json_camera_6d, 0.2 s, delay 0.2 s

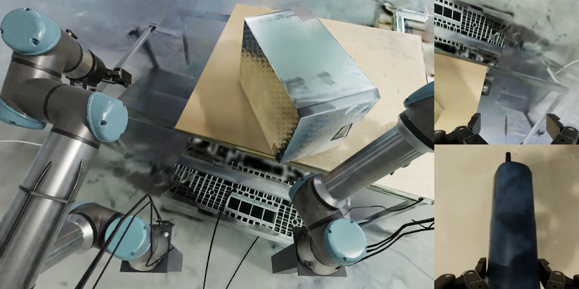R 822 -29 1005, -30 27 92, -78 -62 -7, 69. L -306 -176 704, 1 3 100, -100 -2 1, 88. Camera 933, 0 -51 -86
{"right": {"position": [0.822, -0.029, 1.005], "rotation": [-0.545, 0.740, -0.395, -0.785, -0.616, -0.070], "gripper": 0.069}, "left": {"position": [-0.306, -0.176, 0.704], "rotation": [-0.020, 0.999, -0.028, -1.000, -0.020, 0.009], "gripper": 0.088}}

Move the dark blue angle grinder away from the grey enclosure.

{"right": {"position": [0.823, -0.023, 1.011], "rotation": [-0.545, 0.737, -0.399, -0.783, -0.618, -0.072], "gripper": 0.032}, "left": {"position": [-0.306, -0.176, 0.704], "rotation": [-0.020, 0.999, -0.028, -1.000, -0.020, 0.009], "gripper": 0.088}}
